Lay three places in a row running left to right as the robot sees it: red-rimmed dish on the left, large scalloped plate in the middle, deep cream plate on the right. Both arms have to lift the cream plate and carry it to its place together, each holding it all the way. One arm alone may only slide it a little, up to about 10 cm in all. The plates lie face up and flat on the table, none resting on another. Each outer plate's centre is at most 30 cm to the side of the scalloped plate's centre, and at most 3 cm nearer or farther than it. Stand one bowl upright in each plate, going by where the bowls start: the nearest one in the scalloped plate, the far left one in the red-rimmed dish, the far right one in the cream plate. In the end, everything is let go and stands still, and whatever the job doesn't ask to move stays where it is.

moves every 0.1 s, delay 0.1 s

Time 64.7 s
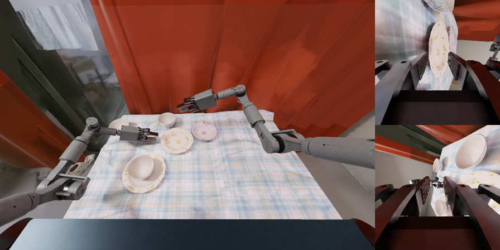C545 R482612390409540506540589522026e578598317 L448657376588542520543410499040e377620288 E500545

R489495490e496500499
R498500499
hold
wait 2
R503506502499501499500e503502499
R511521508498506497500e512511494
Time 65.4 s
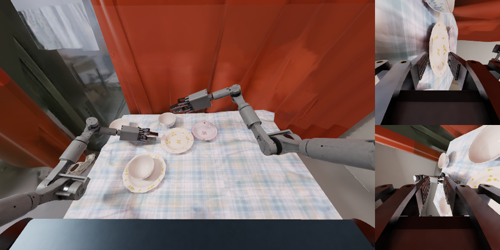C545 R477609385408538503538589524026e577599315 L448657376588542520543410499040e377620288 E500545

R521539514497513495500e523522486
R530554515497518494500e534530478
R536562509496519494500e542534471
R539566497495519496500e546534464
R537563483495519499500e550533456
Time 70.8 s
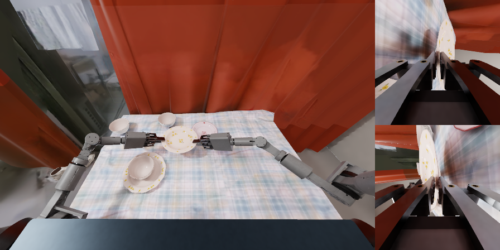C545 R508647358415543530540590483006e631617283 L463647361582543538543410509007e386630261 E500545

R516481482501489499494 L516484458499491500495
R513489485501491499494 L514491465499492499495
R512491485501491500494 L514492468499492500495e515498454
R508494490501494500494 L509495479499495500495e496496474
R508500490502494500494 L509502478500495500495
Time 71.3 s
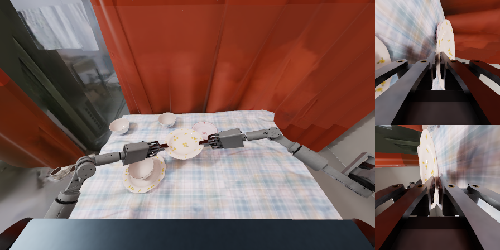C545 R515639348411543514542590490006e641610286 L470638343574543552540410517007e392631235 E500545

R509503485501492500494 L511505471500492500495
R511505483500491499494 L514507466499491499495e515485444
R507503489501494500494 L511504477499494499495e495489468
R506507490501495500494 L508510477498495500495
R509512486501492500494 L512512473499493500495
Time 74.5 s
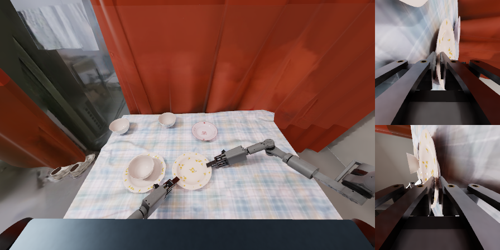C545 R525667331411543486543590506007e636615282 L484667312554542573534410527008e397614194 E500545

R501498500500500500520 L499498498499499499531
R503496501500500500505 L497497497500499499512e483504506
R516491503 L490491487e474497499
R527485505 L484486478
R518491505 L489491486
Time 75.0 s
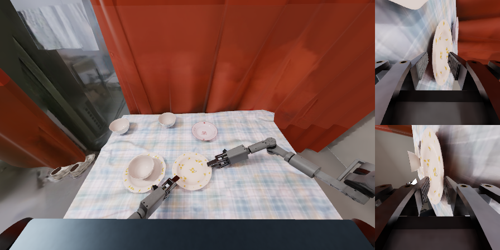C545 R528664331411543484543590507027e638613283 L482663309554541573533409527040e391615196 E500545

R505476501 L496486506
R500452500 L500474520e465524545
R500446498 L504467527e470526554
R501446500 L504467532
R501470500 L503472530
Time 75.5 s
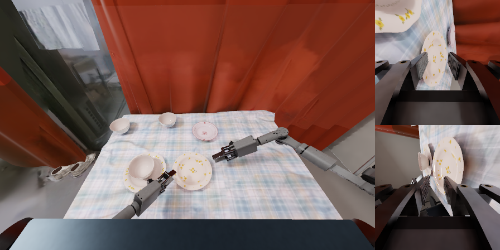C545 R532644331411543484543590505027e647607284 L479653315553543573533410529040e379619208 E500545

R501493501 L502475528
L501478525
L501480525e497511543
L501479527e498510547
L502478526
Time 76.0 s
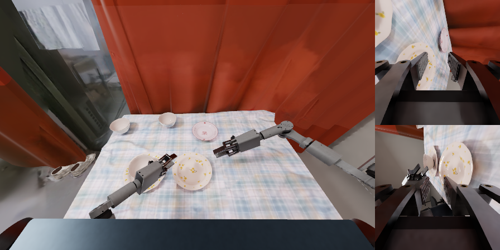C545 R532637332411543485542590507027e649604287 L481641329554543573533410528040e378627229 E500545

L501487515
L501491512
L501490514
L500491513e498501526
L500492510e496500524
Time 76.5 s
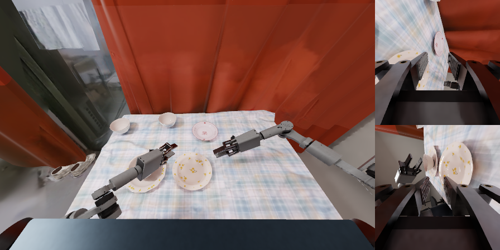C545 R532637332411543485542590507027e649604287 L481634338554542573533410528040e379629243 E500545

L500494507
L500496506
L500497505
L500498504
L500498503
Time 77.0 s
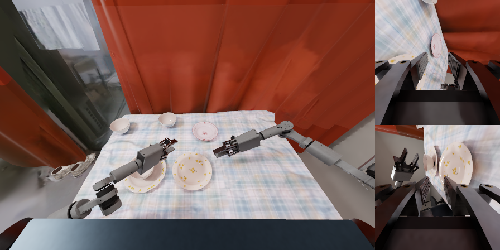C545 R532637332411543485542590507027e649604287 L481631342554542573533410528040e378629251 E500545

L499498503
L500498503e497499512
L500499502e497499511
hold
hold
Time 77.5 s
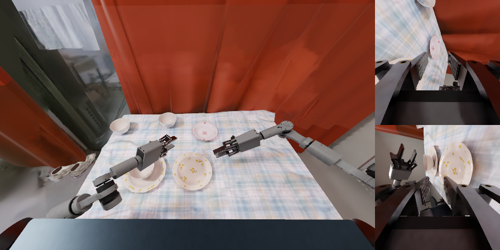C545 R532637332411543485542590507027e649604287 L480629345554542573533410527040e377628256 E500545

L500502499
L500502499
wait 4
L498503504500500502500e500500504
L494511518502500507500e503500512
L488518536503499513500e507500522
L480524552503498518500e512498532
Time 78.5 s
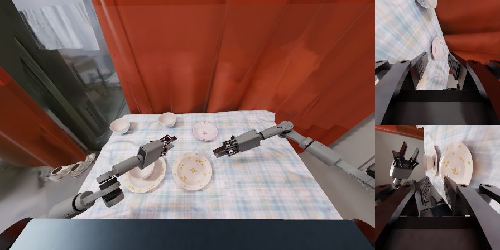C545 R532637332411543485542590507027e649604287 L479633350551545573540412527040e378628260 E500545

L474525563504498521500e514496538
L468523571503498523500e517493544
L464520573500497523500e521490547
L461516572497497523500e523487548
L464512566495499521500e524484547
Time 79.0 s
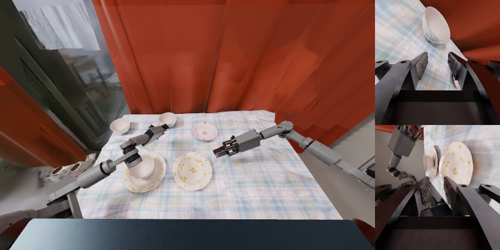C545 R532637332411543485542590507027e649604287 L461648385525560576573437527040e386624281 E500545

L469507556493500517500e523481544
L474505545492501514500e522480540
L481502535492502511500e520480534
L487501526492502507500e517482528
L493500517494502504500e513486520
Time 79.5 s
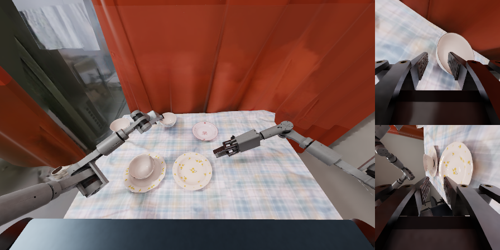C545 R532637332411543485542590507027e649604287 L447653409507575565588464532040e397615301 E500545

L497499509496501503500e508492512
L500498503e504497505
hold
hold
hold
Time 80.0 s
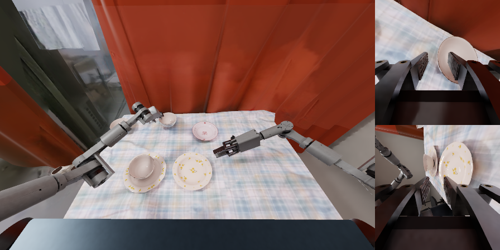C545 R532637332411543485542590507027e649604287 L445652412505579561589469532040e401611306 E500545

hold
L504511507e498498502
L506531518e497492509
L502533519e497492509
L499515509e498496504
L498503502
hold
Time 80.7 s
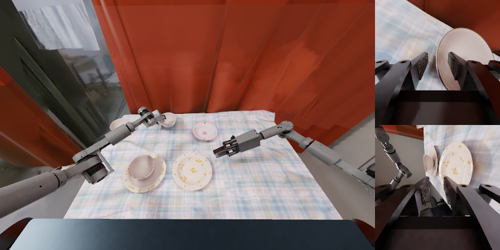C545 R532637332411543485542590507027e649604287 L447663418505579561590470532040e401609309 E500545

hold
hold
L500501500501500499460
L500501500501500500460
L500501499500500500472
L501500500500500499491
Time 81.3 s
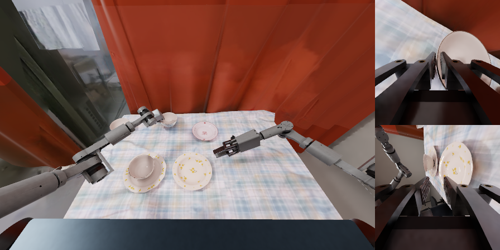C545 R532637332411543485542590507027e649604287 L448662418506579562589468532008e401608309 E500545

L500500500500500500495
L500500500500500500495
L500500500500500500495
L500493500
L501486500
L500468501
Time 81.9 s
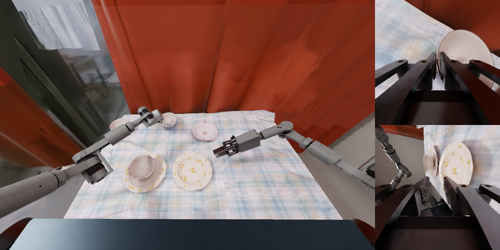C545 R532637332411543485542590507027e649604287 L448662417505579561590470532006e401608310 E500545

L500451501
L501469502
L501493502e495495505
Le496497503
hold
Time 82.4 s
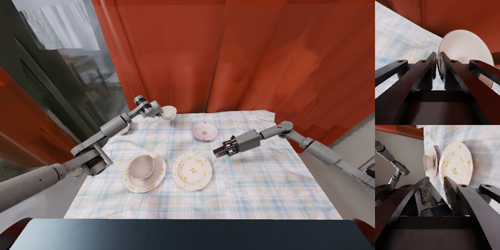C545 R532637332411543485542590507027e649604287 L448648418506579561590469532006e399604314 E500545

hold
hold
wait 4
L505499497500503500495e498501499
L519499487500510500495e496503497
L537498472499518500495e492505495
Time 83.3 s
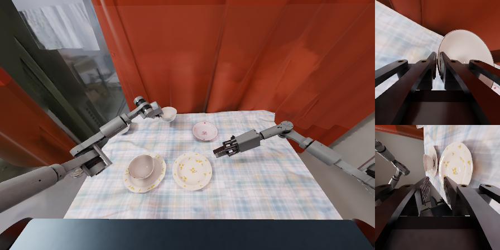C545 R532637332411543485542590507027e649604287 L450648416508579561591469528006e398605313 E500545

L550499456499525501495e490506493
L559498440499532501495e487508491
L562500423499537501495e486509489
L559500411500538500495e485509488
L551500403499538500495e485508488
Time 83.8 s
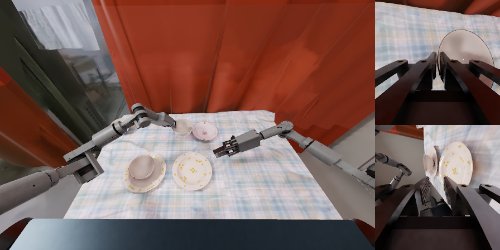C545 R532637332411543485542590507027e649604287 L480647384539580545592470473006e392608309 E500545

L541500402499536500495e487507489
L530498412500531499495e488506490
L518499429500524499495e490505491
L508500458500514499495e494504494
L502501485500505499495e497502497
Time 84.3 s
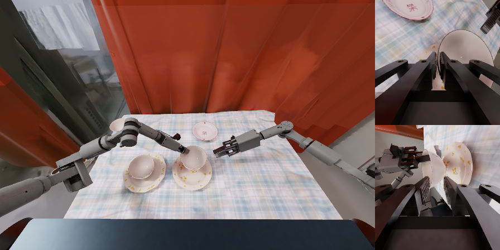C545 R532637332411543485542590507027e649604287 L496645339559579516562469428006e387611304 E500545

L500501498
hold
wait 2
L500513500
L500524500
L499525499
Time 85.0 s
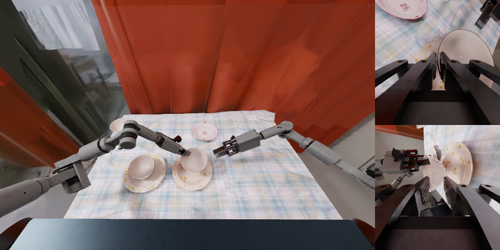C545 R532637332411543485542590507027e649604287 L497647339560578516559469426006e386612303 E500545

L499515499
L499511499
L500512500
L500513499
L499511499
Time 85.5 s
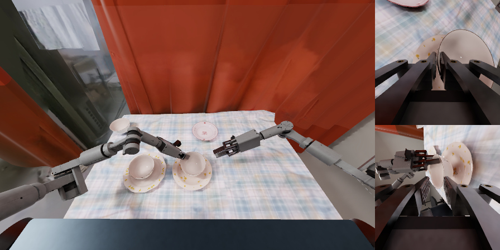C545 R532637332411543485542590507027e649604287 L496656339560579516560470426006e384614299 E500545

L499508500
L500506500
L500506500
L500506500
L500506500
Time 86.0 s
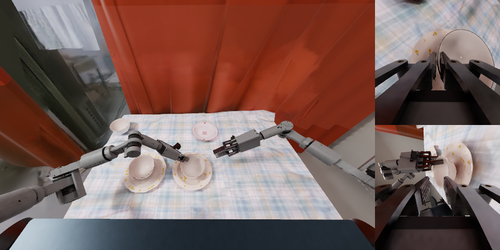C545 R532637332411543485542590507027e649604287 L496660338559579515560469426006e383616297 E500545

L500506499
L500503499
hold
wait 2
L499501500500500500536
L499501500500500500536
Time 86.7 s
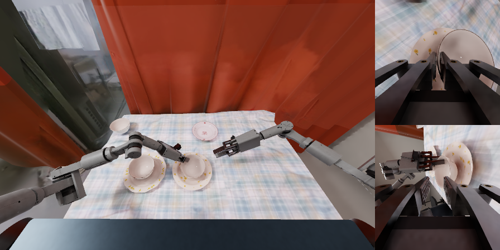C545 R532637332411543485542590507027e649604287 L496661338560579516560469426008e383616296 E500545

L500500500500500500531
L500500500500500500512
hold
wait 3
L488485497
L477469494
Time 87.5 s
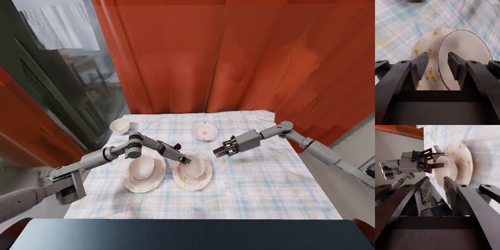C545 R532637332411543485542590507027e649604287 L496660337560579515560469426040e383615297 E500545

L473464509
L470466526
L483480519
L496494508
hold
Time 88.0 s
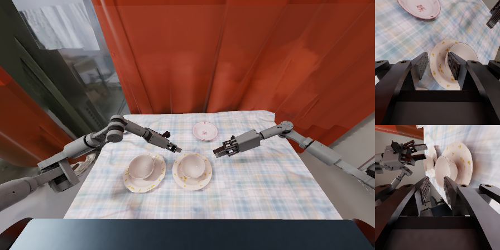C545 R532637332411543485542590507027e649604287 L484644344560578517561469427040e374609302 E500545

hold
hold
L503501503499498499500e502502500
L512501512495491494500e506504498
L522502524490484489500e511507497
L528505535486478485500e516509495
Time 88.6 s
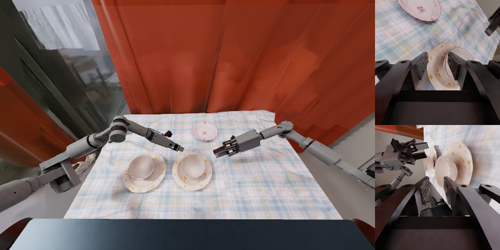C545 R532637332411543485542590507027e649604287 L488645347563575518564461434040e376610302 E500545

L530507543484474482500e519511493
L528509547482472480500e521512492
L523515549480471479500e522512491
L517518546481472480500e522512490
L510518540483475482500e520510490
